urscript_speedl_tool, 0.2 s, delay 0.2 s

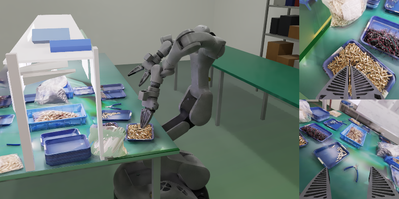R -108 596 2035, -71 64 -28, -61 -37 70, 119. L -38 749 1591, -28 91 -29, -72 0 70, 5. Camera 812, 0 34 94, 100 0 0

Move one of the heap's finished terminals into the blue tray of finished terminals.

speedl(in_tool([0.000, 0.000, 0.000, 0.00, 0.00, 0.00]), a=5) # right
rq_move(2) # right
speedl(in_tool([-0.003, -0.004, 0.005, 0.01, -0.01, -0.02]), a=5) # left
rq_move(250) # left
